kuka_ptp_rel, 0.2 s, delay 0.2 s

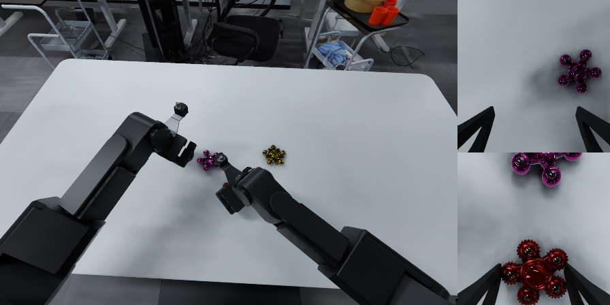R joints -9 13 50 -99 -14 -9 74, 418 0 17, 27 23 -94, 67 -74 1, 70. L joints 15 -24 -28 99 28 0 -81, 518 163 76, 29 -16 -94, -49 -87 0, 92. Torso joints 55. Base. Camera 220 22 576, 50 -1 -86, 0 -100 1

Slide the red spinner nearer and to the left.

R: PTP_REL {A1 0.00, A2 0.00, A3 0.07, A4 0.00, A5 -0.06, A6 -0.02, A7 0.00}
R: GRIP(66.3)
L: GRIP(92.0)
